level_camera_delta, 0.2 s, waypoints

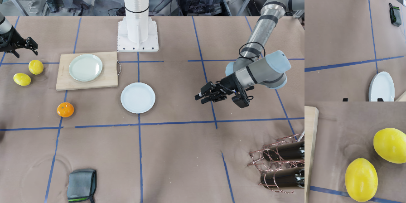R -625 727 591, 1 100 -1, -97 1 -22, 87. L 244 656 318, -67 73 -12, -74 -67 4, 46. Camera 825, 4 91 42, 100 -5 0

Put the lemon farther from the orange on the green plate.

R498513497501500500501 L499500501501501499501
